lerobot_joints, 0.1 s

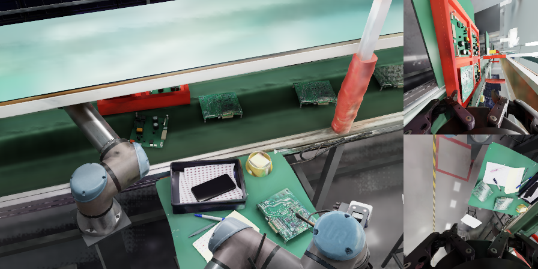R joints -71 -53 -112 -77 83 17, 368 -366 416, 48 3 -88, -1 100 2, 88. L joints 8 -167 -24 45 -47 67, 229 933 157, 75 -52 -41, 33 -23 91, 88. Camera -145 -543 1292, 37 56 -74, 84 -55 0
{"right_j1.pos": -71.3, "right_j2.pos": -52.8, "right_j3.pos": -112.4, "right_j4.pos": -77.4, "right_j5.pos": 82.9, "right_j6.pos": 17.4, "right_grip.pos": 100, "left_j1.pos": 8.0, "left_j2.pos": -167.1, "left_j3.pos": -23.8, "left_j4.pos": 44.6, "left_j5.pos": -47.4, "left_j6.pos": 66.8, "left_grip.pos": 100}

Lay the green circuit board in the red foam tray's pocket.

{"done": true}
